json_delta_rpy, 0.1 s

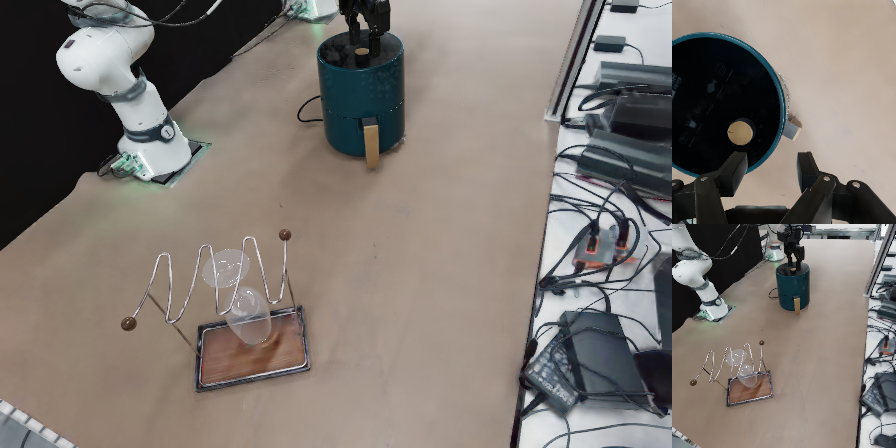R 546 196 308, -1 0 -100, 85 -53 0, 52. Camera 888 -607 724, -34 57 -75, 91 41 -10

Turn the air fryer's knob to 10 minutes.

{"arm": {"position": {"x": -5.5, "y": 9.5, "z": -2.2}, "rotation": {"roll": 0.2, "pitch": -0.4, "yaw": 1.4}, "grip": 0.84}}
